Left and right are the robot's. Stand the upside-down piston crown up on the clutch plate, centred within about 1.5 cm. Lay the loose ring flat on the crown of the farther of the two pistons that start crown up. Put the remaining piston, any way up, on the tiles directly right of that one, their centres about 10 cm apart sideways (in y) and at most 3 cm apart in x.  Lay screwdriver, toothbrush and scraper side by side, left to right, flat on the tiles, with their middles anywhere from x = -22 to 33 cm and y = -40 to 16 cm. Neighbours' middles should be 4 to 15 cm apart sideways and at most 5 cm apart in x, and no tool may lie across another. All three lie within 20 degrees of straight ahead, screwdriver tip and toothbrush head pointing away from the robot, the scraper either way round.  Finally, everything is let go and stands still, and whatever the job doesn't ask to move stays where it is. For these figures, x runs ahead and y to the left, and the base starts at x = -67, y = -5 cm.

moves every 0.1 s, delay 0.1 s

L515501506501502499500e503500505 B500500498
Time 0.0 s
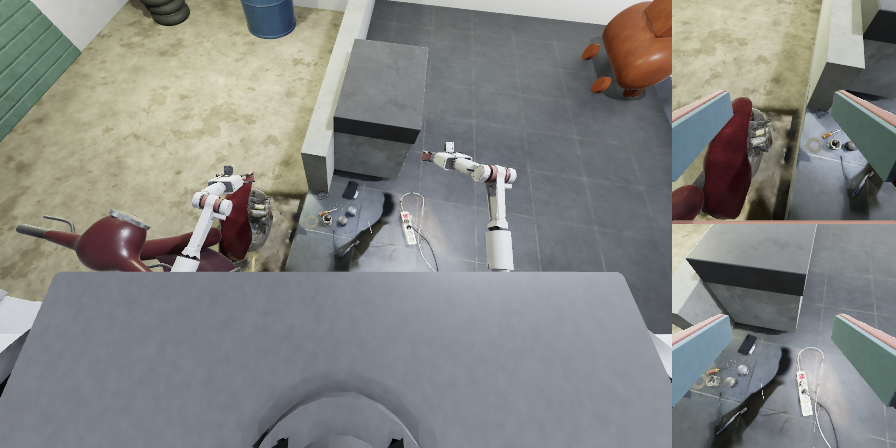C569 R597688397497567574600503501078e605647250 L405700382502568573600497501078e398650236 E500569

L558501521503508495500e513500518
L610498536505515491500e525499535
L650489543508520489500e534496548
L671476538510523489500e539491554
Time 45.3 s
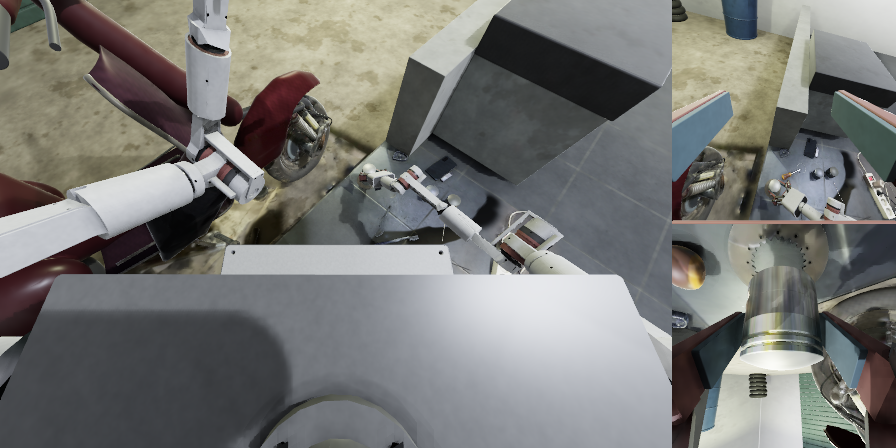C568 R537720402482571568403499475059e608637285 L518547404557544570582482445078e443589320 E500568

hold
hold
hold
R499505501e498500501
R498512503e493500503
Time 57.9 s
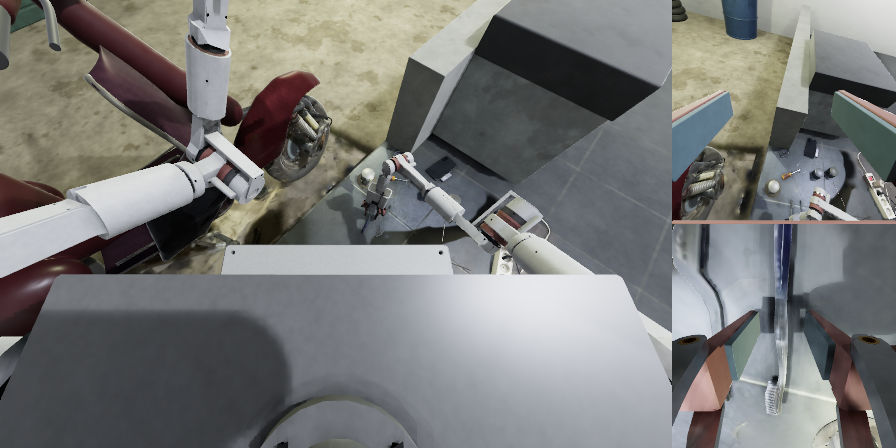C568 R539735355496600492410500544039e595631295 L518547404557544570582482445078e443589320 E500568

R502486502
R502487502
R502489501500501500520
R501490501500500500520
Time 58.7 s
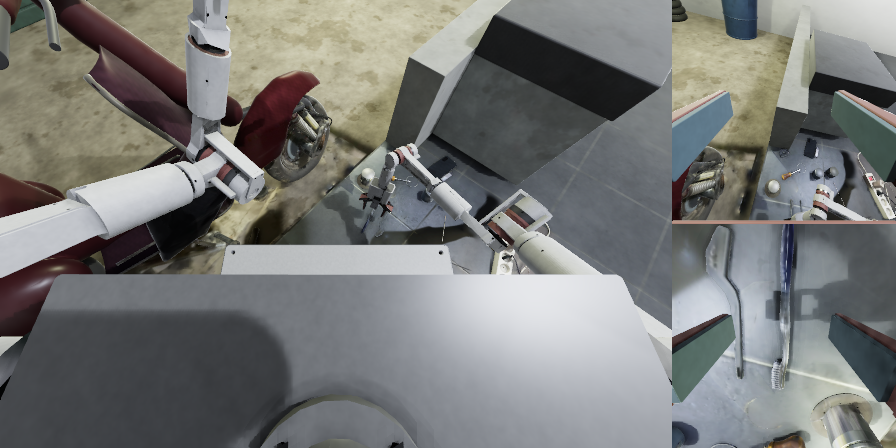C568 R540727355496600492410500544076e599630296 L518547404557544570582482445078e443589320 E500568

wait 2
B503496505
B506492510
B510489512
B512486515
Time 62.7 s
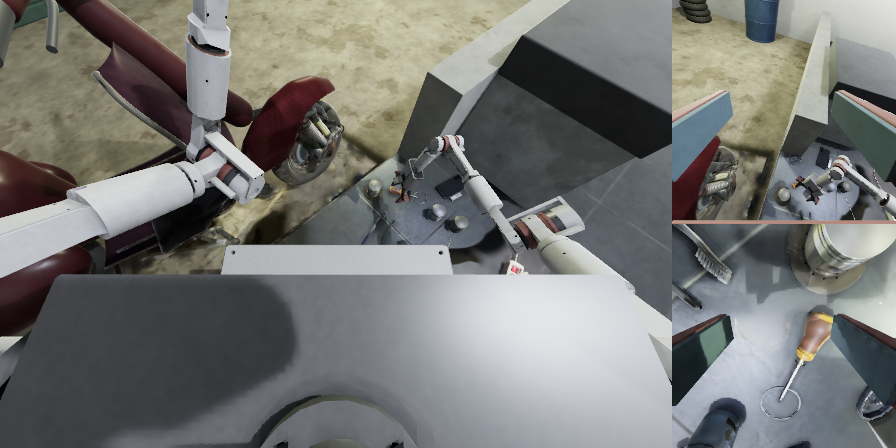C568 R567726377483599501495498600077e611631294 L518549403557544570581482445078e443591320 E500568

R513507522497524504500e493491512
R505502509499509501500e497496505
hold
hold
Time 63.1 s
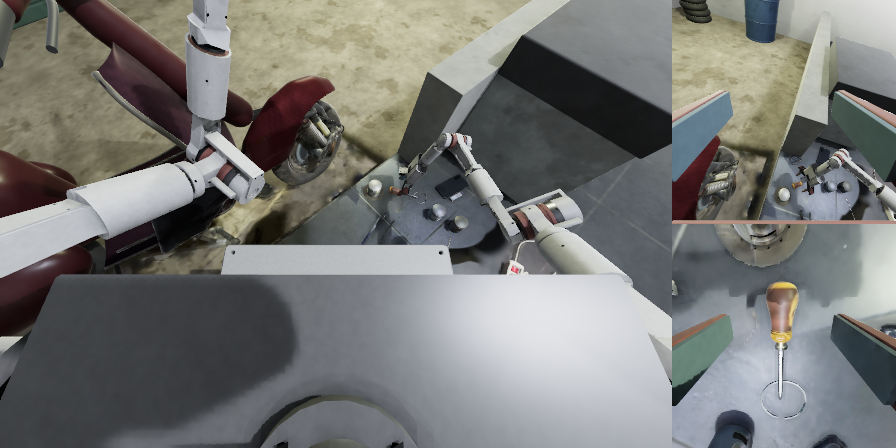C568 R572728385480598504524501597077e609628298 L518549403557544570581482445078e443591320 E500568

hold
hold
R500504500500501500487
R501509499500502500487
R501511499500501500478
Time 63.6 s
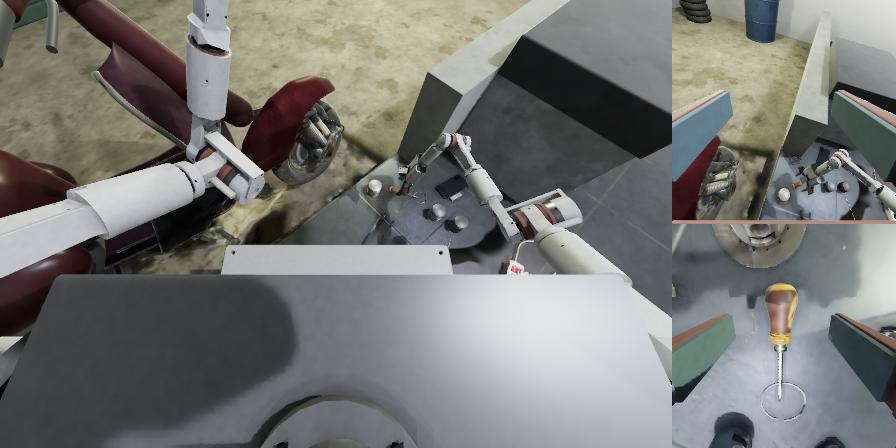C568 R572729385480598505525500597070e608628298 L518549403557544570581482445078e443591320 E500568

R501512499500501500486
R501511499500501500492
R500506499
R500505500
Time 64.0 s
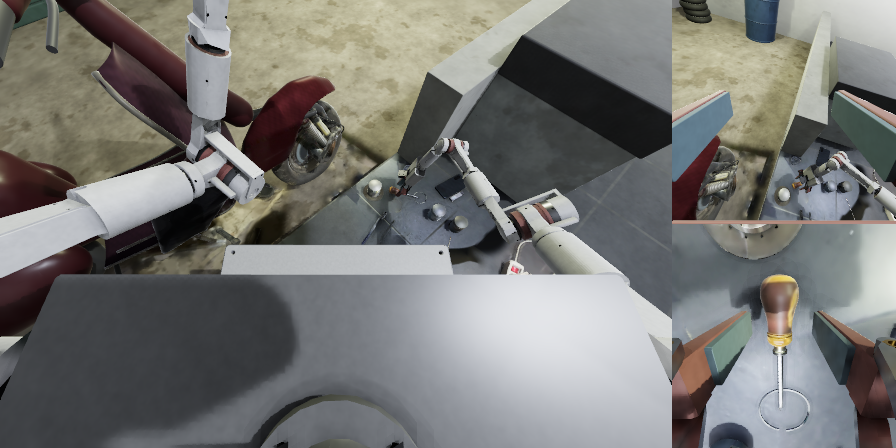C568 R572733385480598505526500596052e607628298 L518549403557544570581482445078e443591320 E500568

R500506500
R500507499
R500507500
R500506500
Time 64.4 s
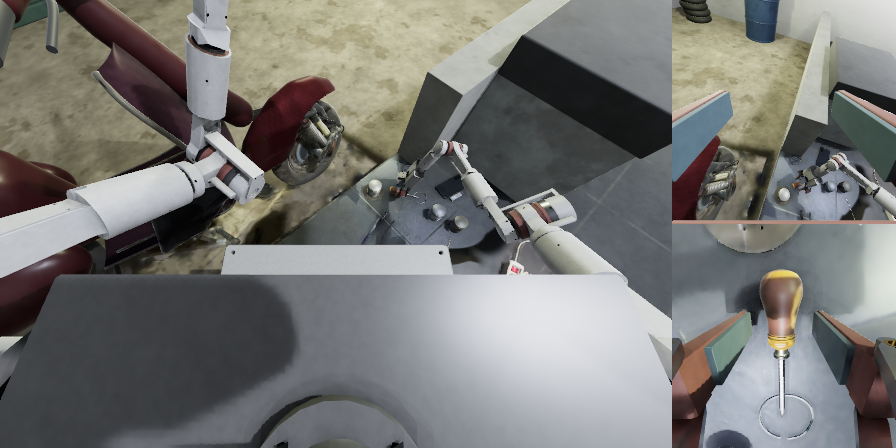C568 R572736384480598505527500596052e606628299 L518549403557544570581482445078e443591320 E500568

R500503500500500500460
R500501500500500500460
R499500500500500500460
R500500500500500500475
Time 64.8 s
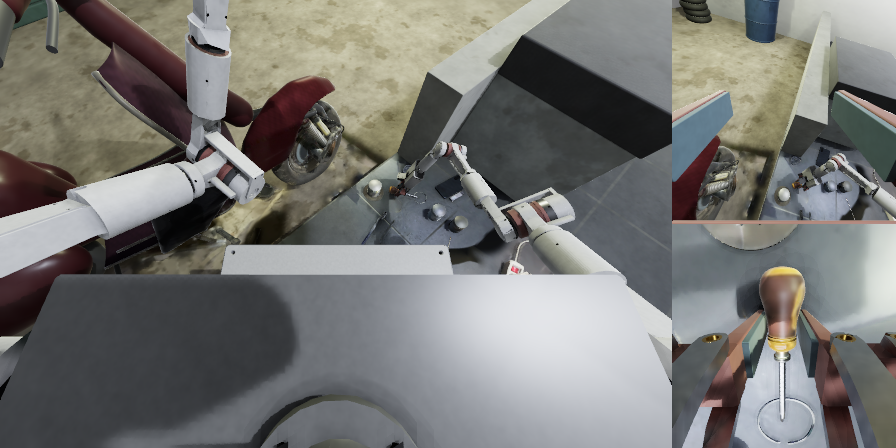C568 R572737384480598505527501596026e605628299 L518549403557544570581482445078e443591320 E500568

R500501500500500500475
R500501500500500500475
R501494499
R502488499
R504487499
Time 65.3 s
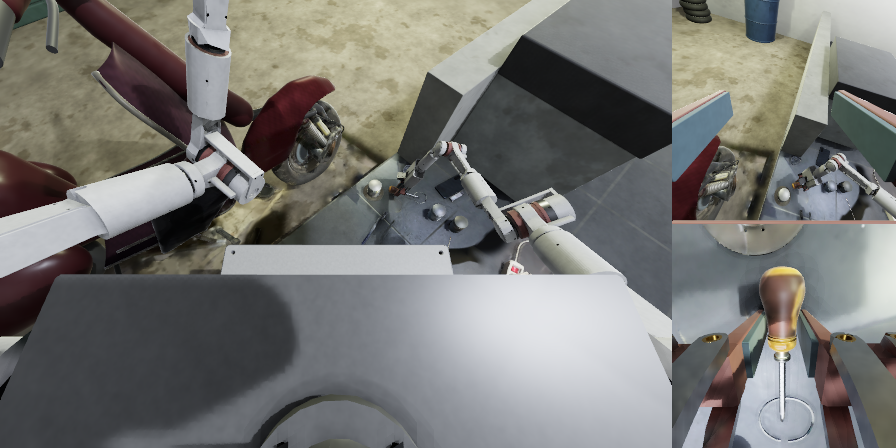C568 R572735385480598505526500597026e606628299 L518549403557544570581482445078e443591320 E500568

R504490498
R502496499
hold
hold
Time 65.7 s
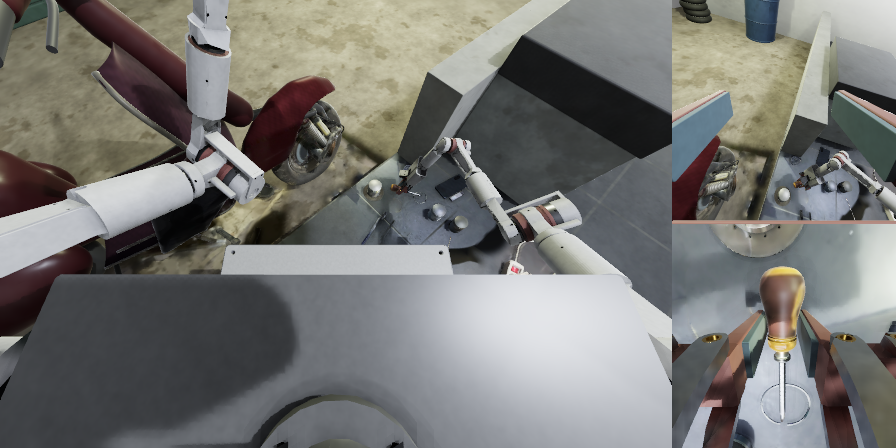C568 R573732384480598505526500597026e609629297 L518549403557544570581482445078e443591320 E500568

hold
R496498497500497500490e501502498
R489493486500490500490e506506492
R481488473501483500490e512511484
R477488463501479499490e514513479
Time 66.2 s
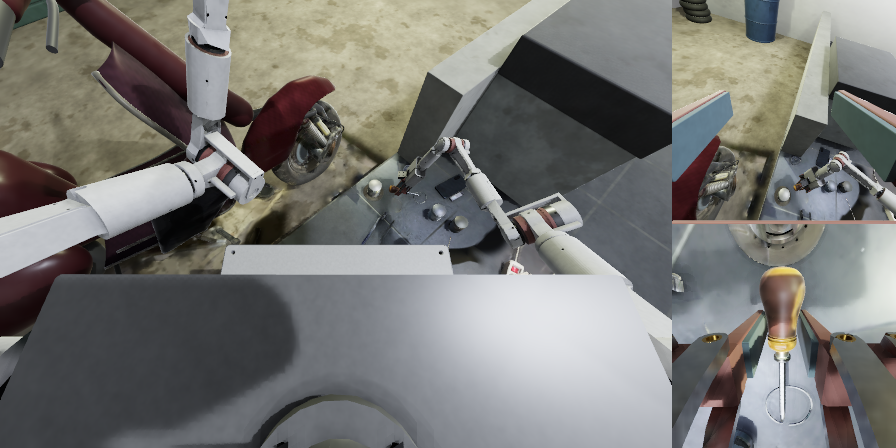C568 R569729380480598503516500599026e610630295 L518549403557544570581482445078e443591320 E500568

R478490460500480499490e512511481
R485493471500487499490e508507487
R495498488500495499490e504503494
R500500498
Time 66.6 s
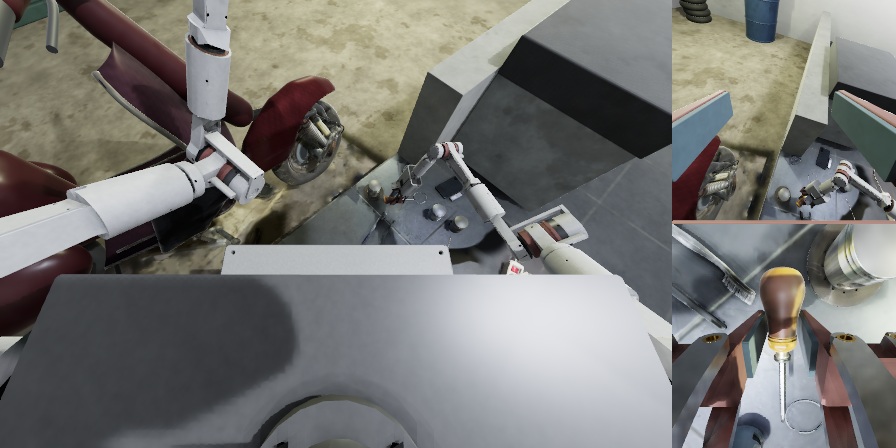C568 R562726367480598499493500600026e614634289 L518549403557544570581482445078e443591320 E500568

hold
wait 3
R489501495500495500490e496500501
R463504483499481501490e483500506
R436506469499467501490e469499510
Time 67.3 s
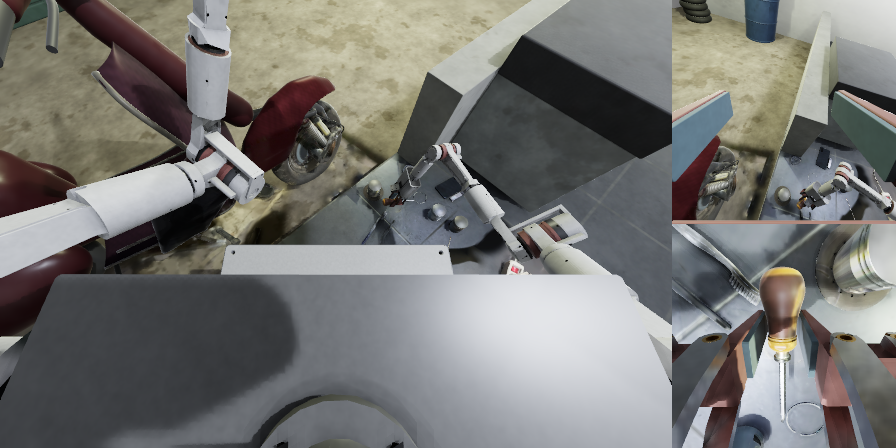C568 R559727364481598497485500599026e612634289 L518549403557544570581482445078e443591320 E500568

R422505459499459501490e460498512
R426503456500457500490e458497511
R441501462500463500490e463496509
R463500475500476500490e476496506
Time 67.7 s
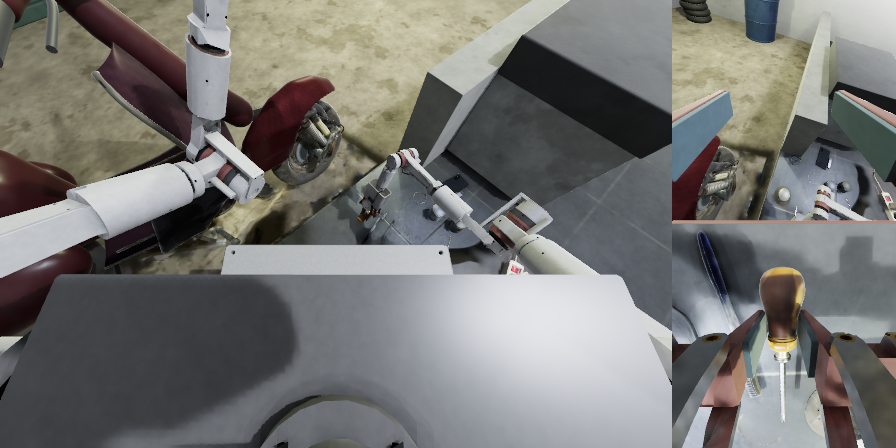C568 R529728347485598486432500574026e598633293 L518549403557544570581482445078e443591320 E500568

R485499491500491500490e490498502
R497500499
hold
hold
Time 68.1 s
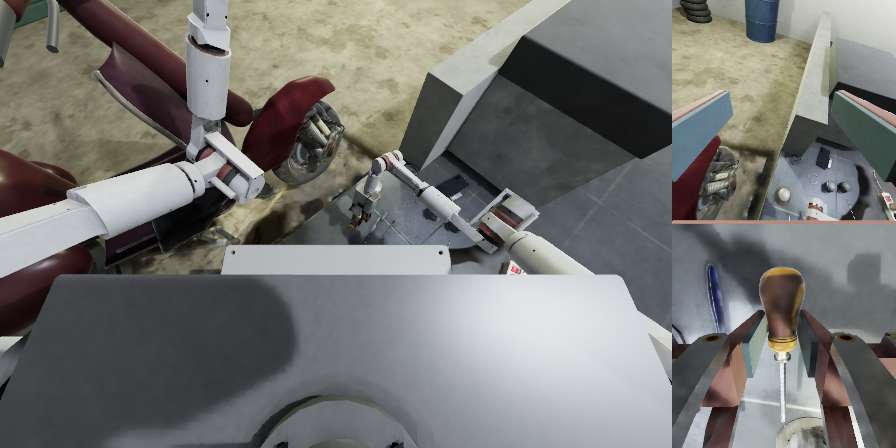C568 R522728343487598483423501563026e593633294 L518549403557544570581482445078e443591320 E500568

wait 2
R500506499
R500512499
R500514498
R499511498
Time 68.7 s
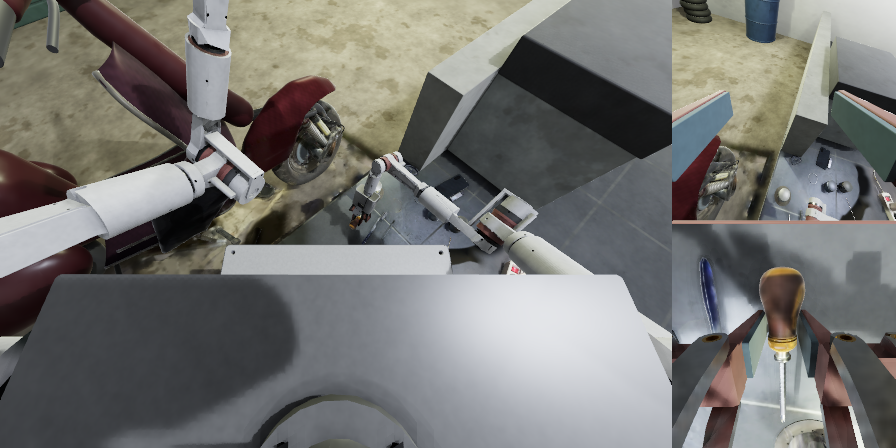C568 R523731344487598484423500563026e592633294 L518549403557544570581482445078e443591320 E500568

R499511499e491504494
R499512499e490504493
R498511498
R500508499
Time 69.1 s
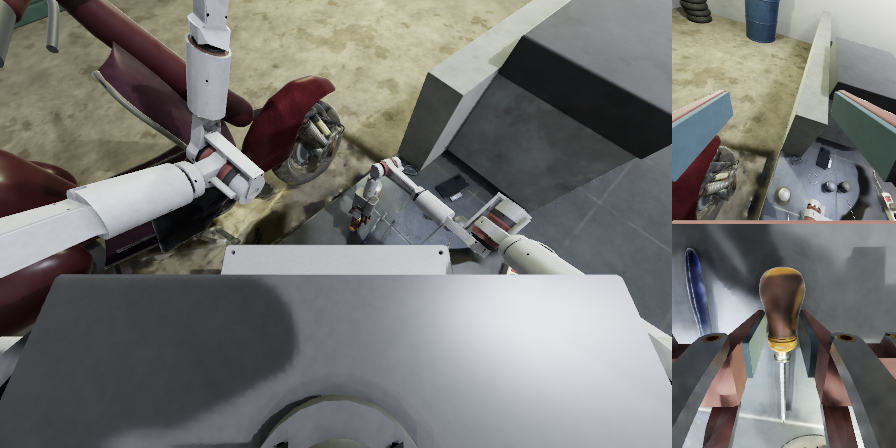C568 R523736343487598484423500563026e589634292 L518549403557544570581482445078e443591320 E500568

R500503499500500500527
R500501500500500500527
R500500500500500500523
R499500500500500500506
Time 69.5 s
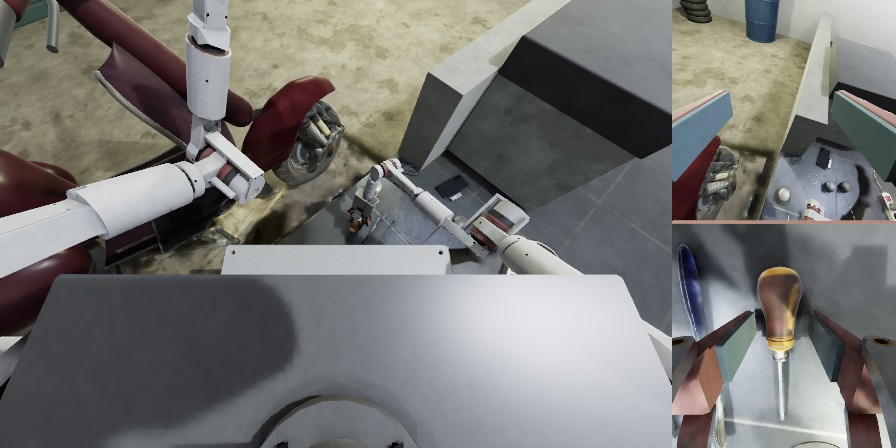C568 R523737343487598484423500563048e588634292 L518549403557544570581482445078e443591320 E500568

hold
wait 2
R501495500
R502488501
R502486502
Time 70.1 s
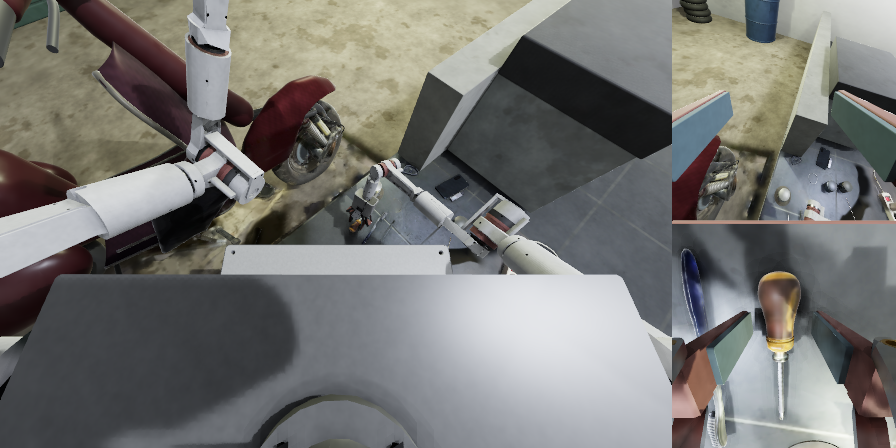C568 R522736343487598483422501563051e588634292 L518549403557544570581482445078e443591320 E500568

R502491502
R501492501500500500512
R500488501500500500512
R500488501500500500524
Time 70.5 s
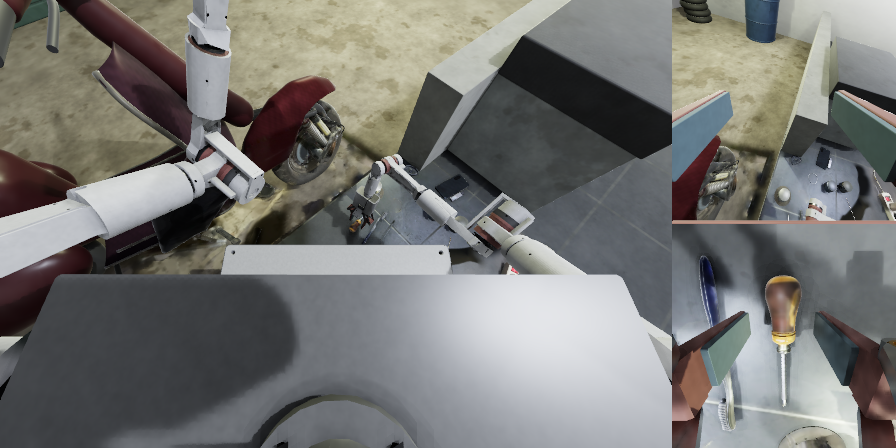C568 R523731343487598483422501563057e591634293 L518549403557544570581482445078e443591320 E500568

R500490501500500500517
R500495501500500500511
hold
hold
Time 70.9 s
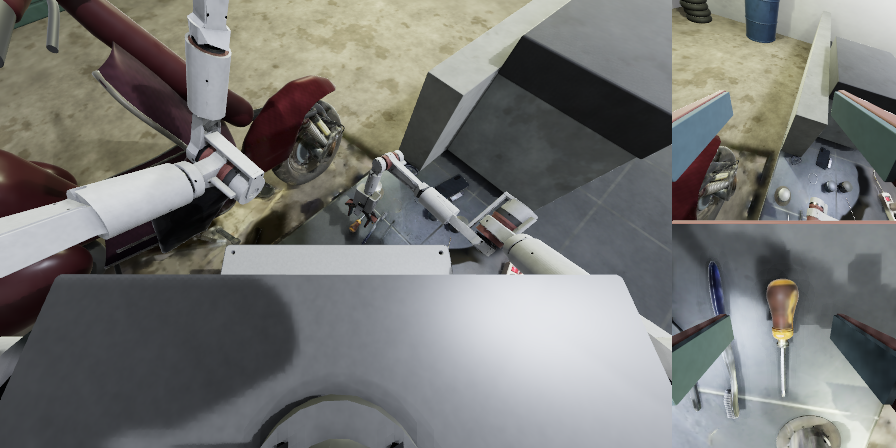C568 R523728343487598483422501563077e593633293 L518549403557544570581482445078e443591320 E500568

hold
R520502513501506498500e510499501
R573507544503522494500e533496505
R633508573505539490500e557490508
R594504548503526493500e539492506
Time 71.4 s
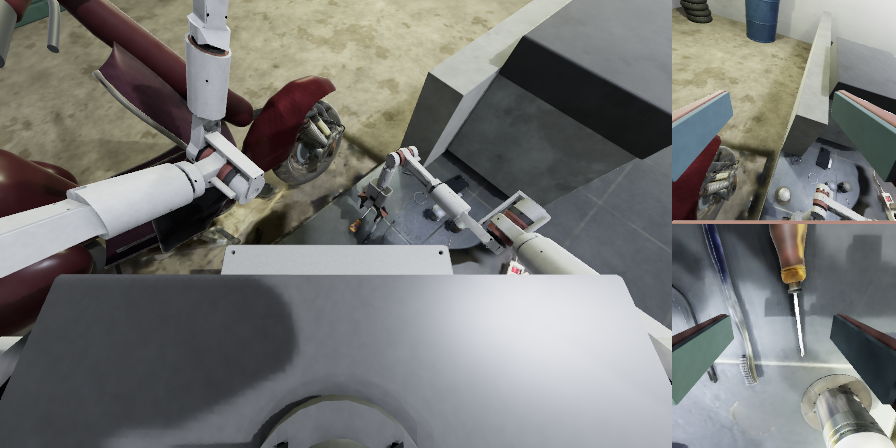C568 R543730356490599489439503579077e600632294 L518549403557544570581482445078e443591320 E500568

R604498543504526493500e540489504
R633493549506536491500e551485502
R616491537505529492500e544486501
R547495514502511497500e518494500
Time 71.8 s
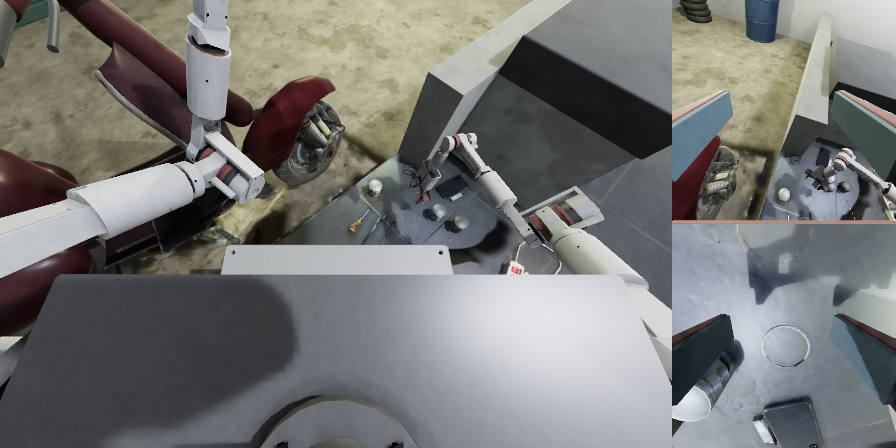C568 R593728376499600498481502598077e619627296 L518549403557544569581482445078e443591320 E500568

R509499502
hold
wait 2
R499510500e496502500
R496528499e486504502
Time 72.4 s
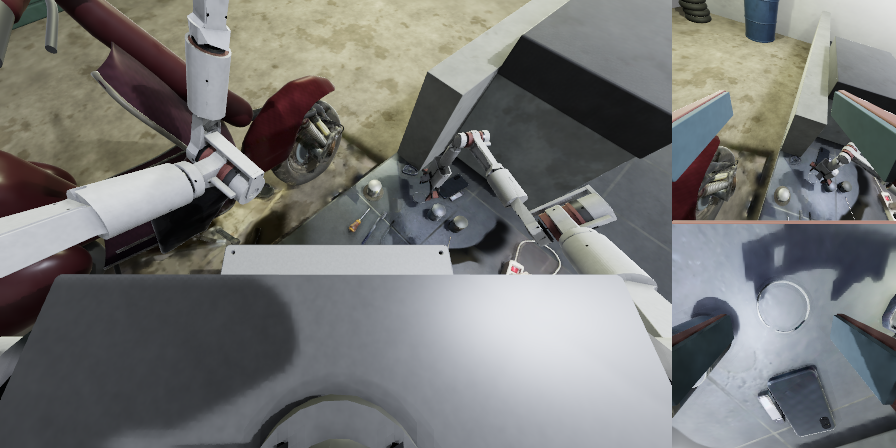C568 R599728378501600500486501599077e622626296 L518549403557544569581482445078e443591320 E500568

R495532497e484504502
R497516497e492503500
R500503498
hold
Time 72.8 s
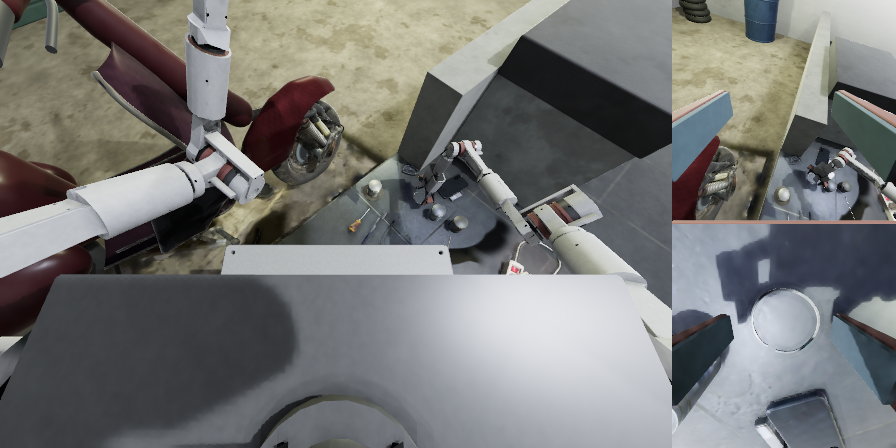C568 R598737377500600499486501599077e617627297 L518549403557544569581482445078e443591320 E500568

hold
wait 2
R502506501
R503512503
R503509502
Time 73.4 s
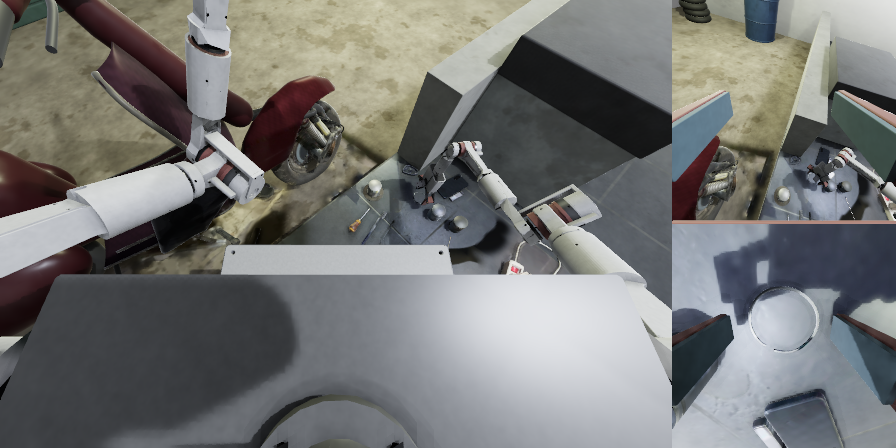C568 R599739378500600499486501599077e617627298 L518549403557544569581482445078e443591320 E500568

R500506501
R500507500
R500504500500500500489
R500500500500500500489
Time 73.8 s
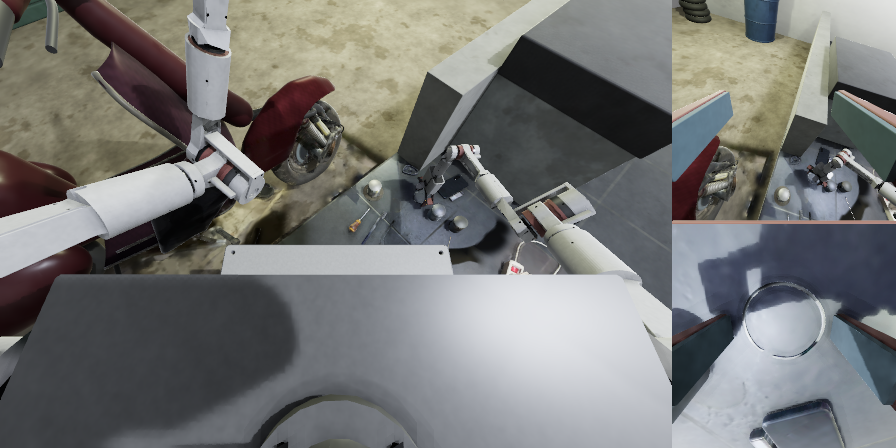C568 R599741378500600499486501599076e614626299 L518549403557544569581482445078e443591320 E500568

R500500500500500500485
R500500500500500500491
R500499499500500500488
R500499499500500500490
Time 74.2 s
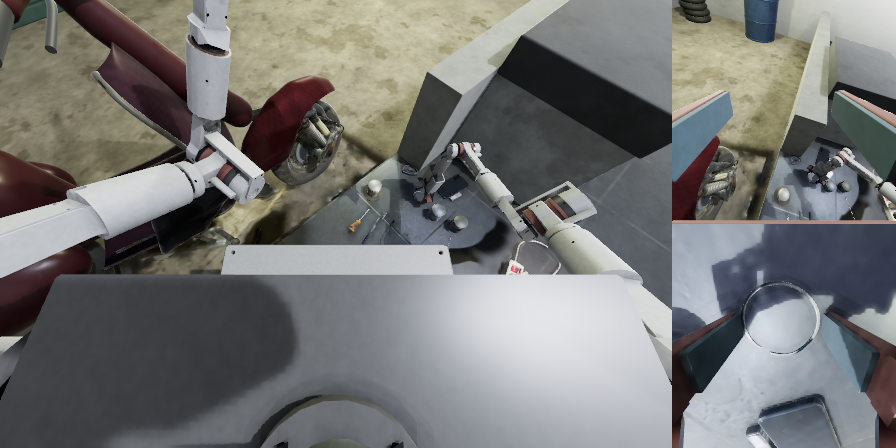C568 R599740379500600500486500599064e615626299 L518549403557544569581482445078e443591320 E500568

R500499499500500500488
R500500499500500500489
R500500499500500500489
hold
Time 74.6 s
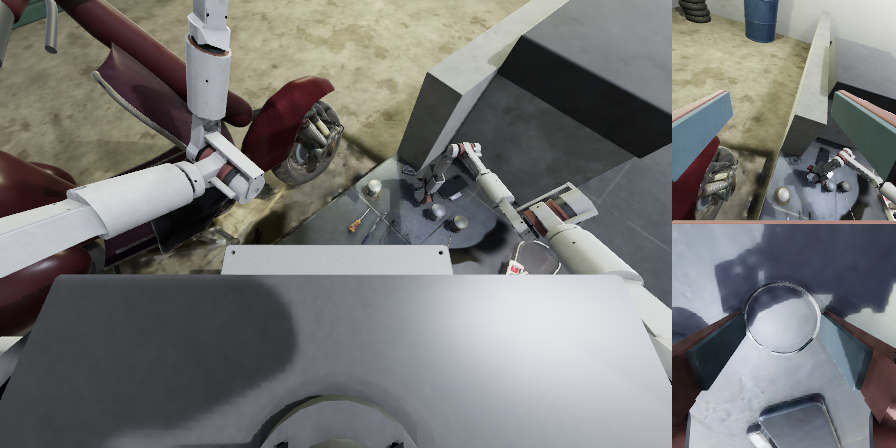C568 R599740379500600500486500599061e615626298 L518549403557544569581482445078e443591320 E500568

R501494499
R502488499
R502486500
R502486500
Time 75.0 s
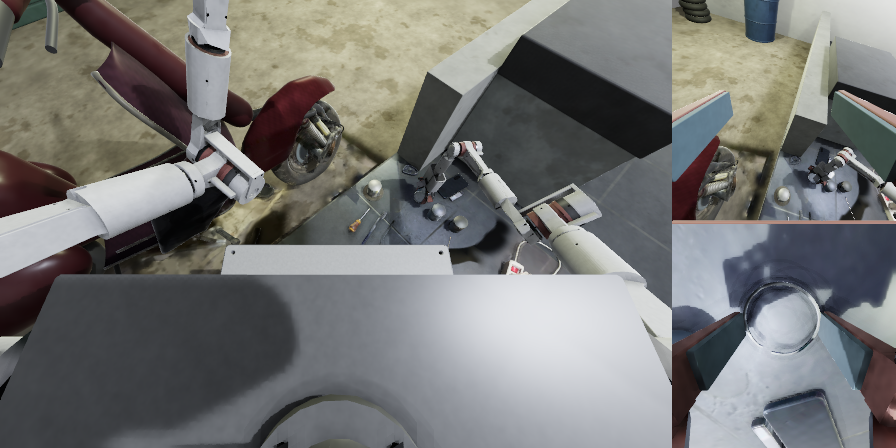C568 R599737378500600499486501599061e617627298 L518549403557544569581482445078e443591320 E500568

R502490500
R502490500
R501487499
R501485499
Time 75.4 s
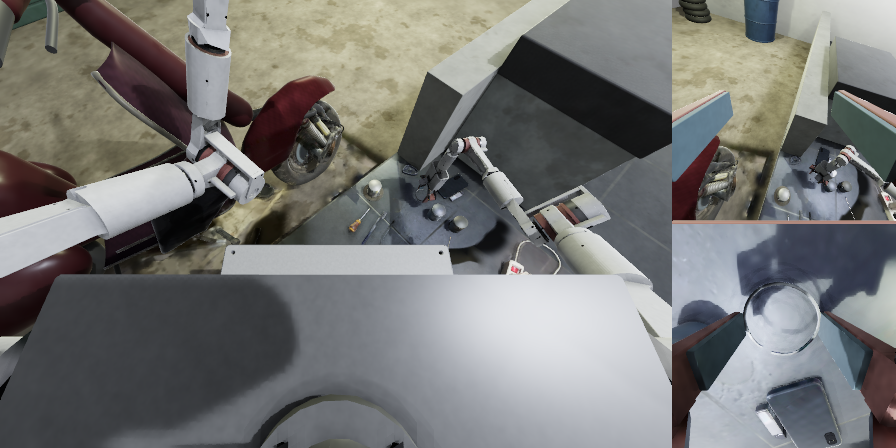C568 R599732378500600499486501599061e621626296 L518549403557544569581482445078e443591320 E500568

R502488500
R501494501
hold
hold
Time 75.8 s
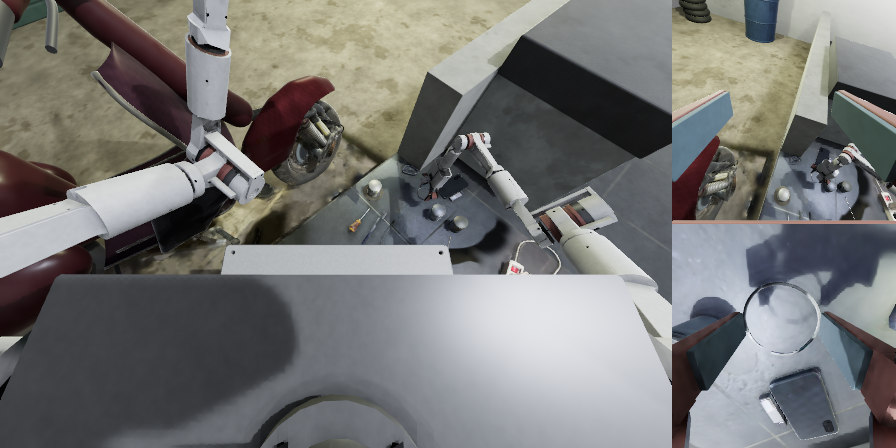C568 R600729377500600499486501599061e623626295 L518549403557544569581482445078e443591320 E500568

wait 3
R503496499e506500498
R509487498502501501490e519498493
R517477494503502501490e534496487
R523470485e544492482
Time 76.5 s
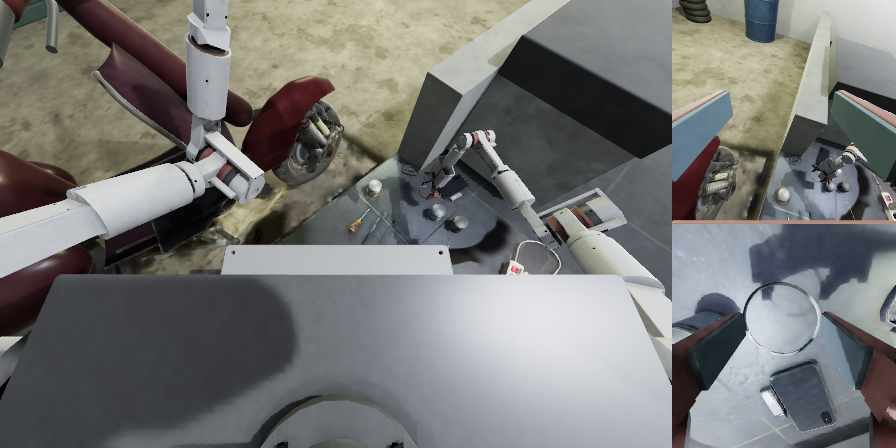C568 R602724377499600501487498599061e629625293 L518549403557544569581482445078e443591320 E500568

R524468473e549489478
R521470463e550487474
R518475457499498499490e545486474
R515482460498498499490e534488478
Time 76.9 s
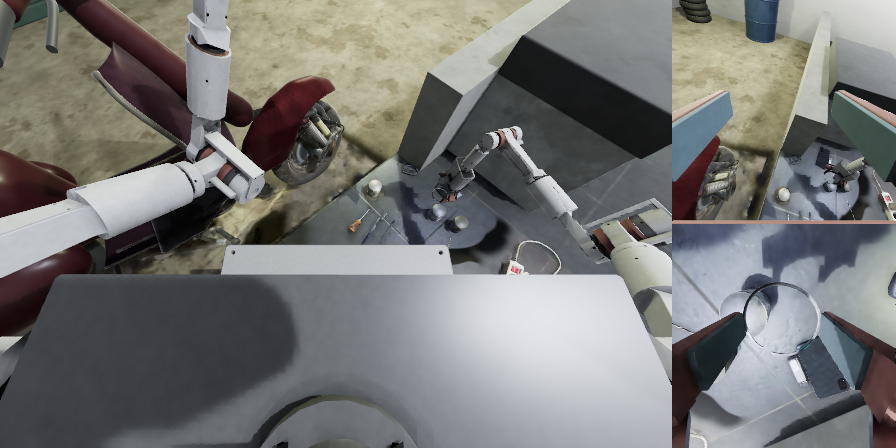C568 R609711364499600502487498599061e647621285 L518549403557544569581482445078e443591320 E500568

R510490473498499499490e520492486
R504497489e508497495
R501500498
hold
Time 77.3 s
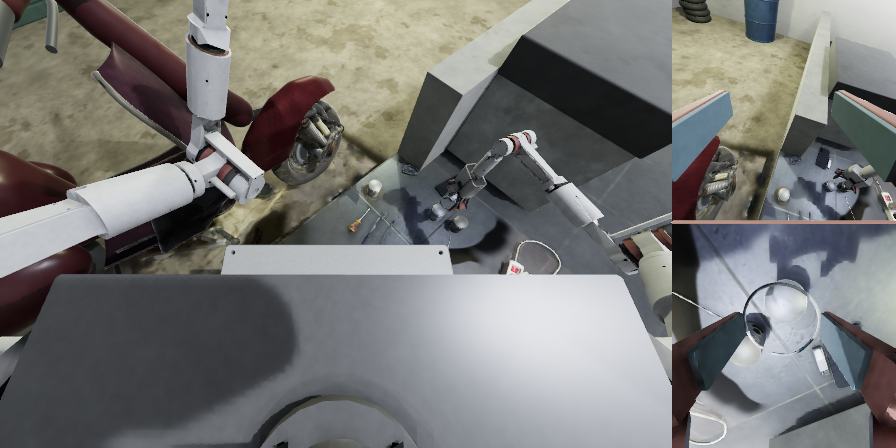C568 R613708355500600499486501599061e656618279 L518549403557544569581482445078e443591320 E500568

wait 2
R499505501
R499510502
R498510502
R499509501
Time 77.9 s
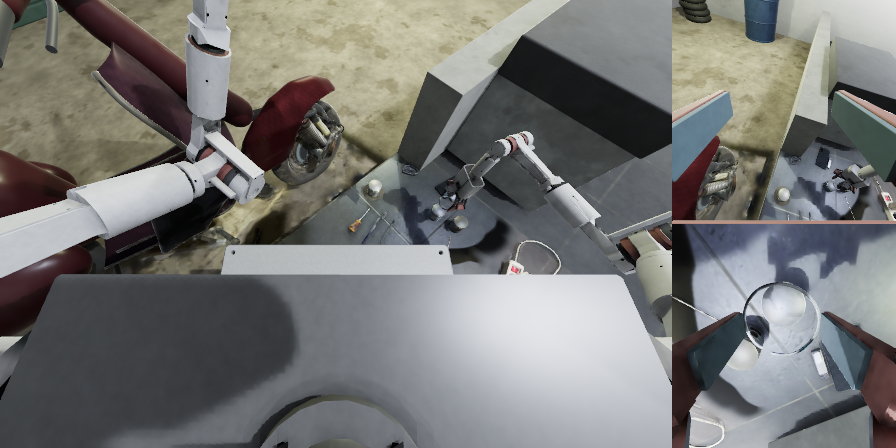C568 R612710355500600500486500599061e655619279 L518549403557544569581482445078e443591320 E500568

R499509501
R499508501e493508498
R499507500e493508498
R498505500
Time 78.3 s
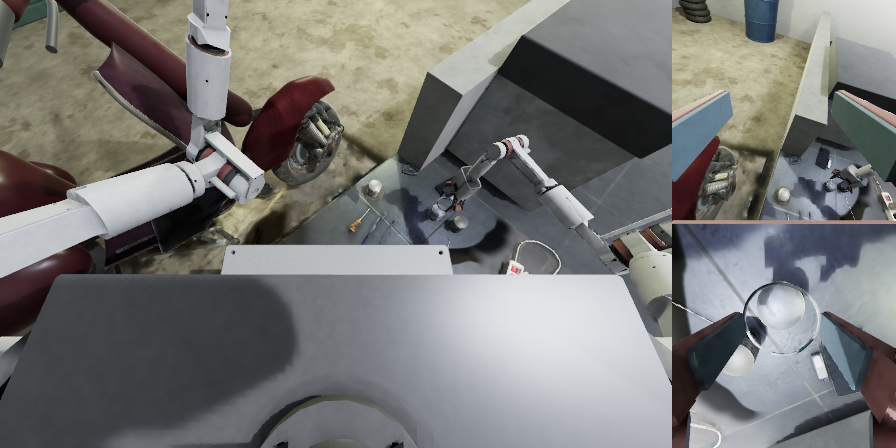C568 R612713356500600500486500599061e653621279 L518549403557544569581482445078e443591320 E500568

R499505500
R499505500
R499505500
R500505500
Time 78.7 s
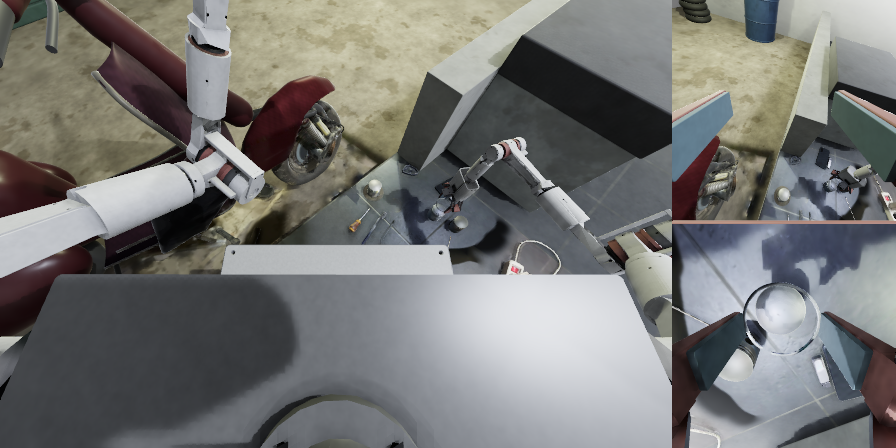C568 R612715356500600500486500599061e652622279 L518549403557544569581482445078e443591320 E500568

R500505500
R500504500
R499504500
R499504500
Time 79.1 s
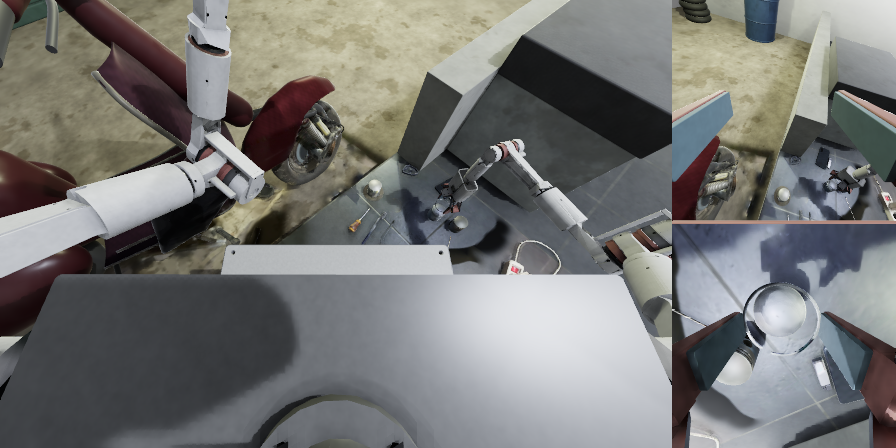C568 R611717356500600500486500599061e651622279 L518549403557544569581482445078e443591320 E500568

R500504500
R500505500
R500505500
R499504500
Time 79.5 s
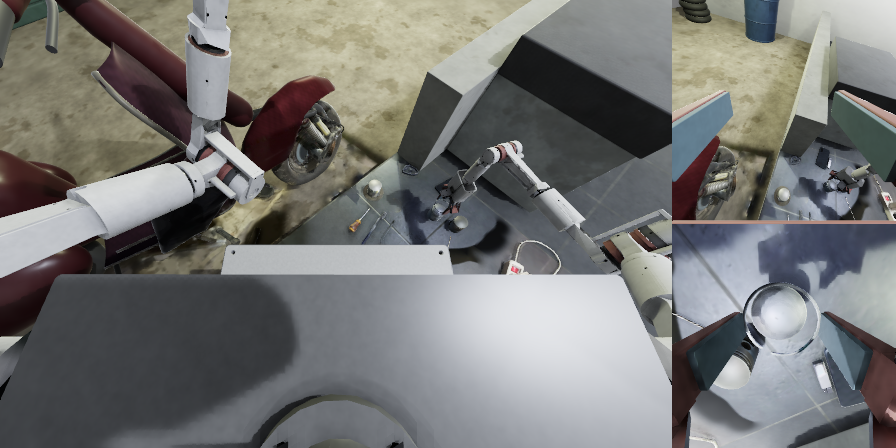C568 R611719356500600500486500599061e650623279 L518549403557544569581482445078e443591320 E500568

R499504501
R500503500
hold
hold
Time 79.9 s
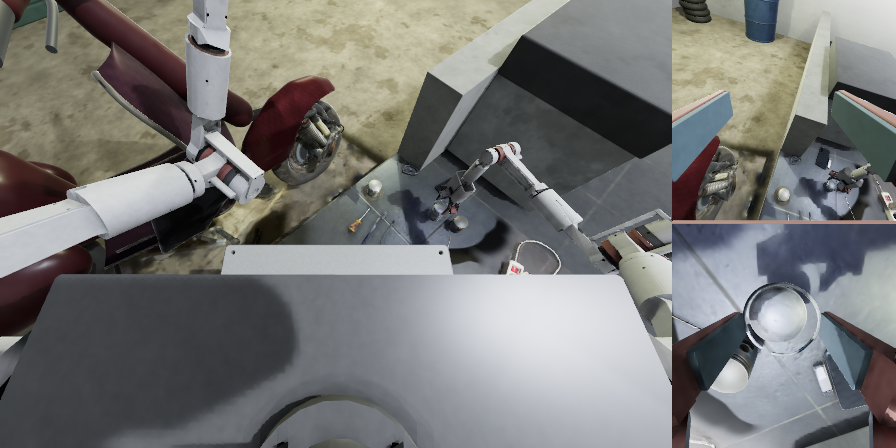C568 R611720356500600500486500599061e650623279 L518549403557544569581482445078e443591320 E500568

hold
R500502500
R500503499
R500504499
R501505499
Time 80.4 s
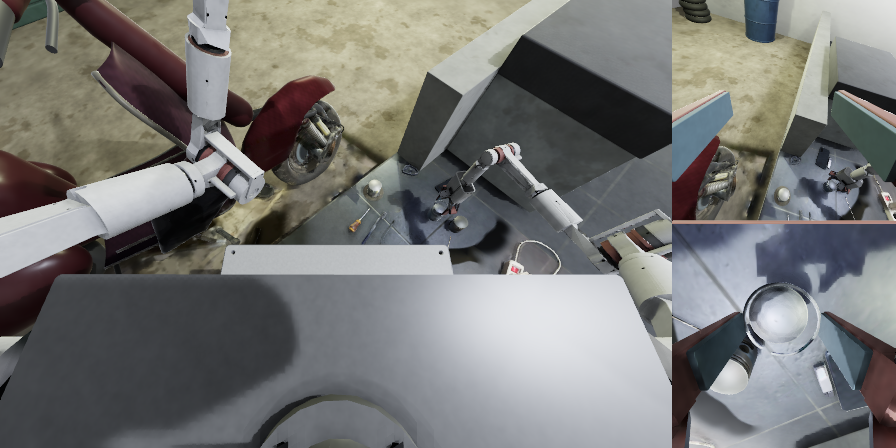C568 R611721356500600500486500599061e650623279 L518549403557544569581482445078e443591320 E500568

R501504499
R501504499
R500504499
R501504499
